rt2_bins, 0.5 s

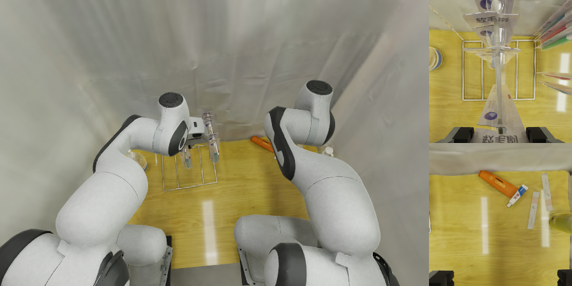R 329 -348 347, -2 -1 -100, 3 -100 0, 78. L 338 61 312, -2 0 -100, 11 -99 0, 41. Camera -91 -42 1126, 48 -2 -88, -5 -100 -1

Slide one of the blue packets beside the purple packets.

0 128 128 128 128 128 128 0 131 132 128 128 128 128 137
